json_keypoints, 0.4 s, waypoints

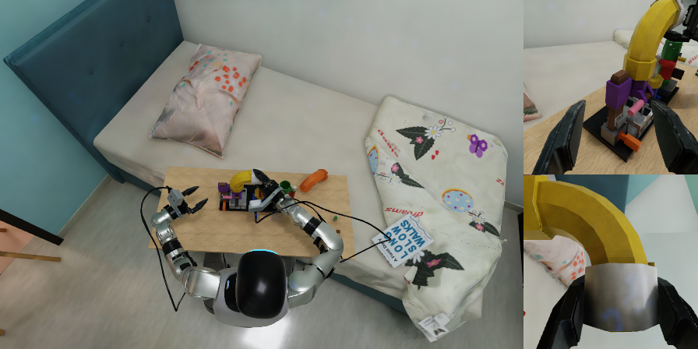R 391 22 322, 67 74 6, -4 -4 100, 56. L 328 221 262, 68 -74 0, -74 -68 0, 60. Camera -105 -14 1226, 48 1 -87, 6 -100 2
{"right": {"points": [310.1, -66.0, 315.0, 392.7, 23.8, 284.3, 389.5, 20.7, 359.7]}, "left": {"points": [246.8, 309.5, 262.8, 298.7, 194.1, 262.2, 357.6, 248.4, 262.3]}}

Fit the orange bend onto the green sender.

{"right": {"points": [310.0, -66.8, 313.1, 394.1, 21.8, 273.3, 390.8, 18.5, 364.8]}, "left": {"points": [246.8, 309.4, 262.7, 298.5, 193.9, 262.1, 357.8, 248.4, 262.2]}}
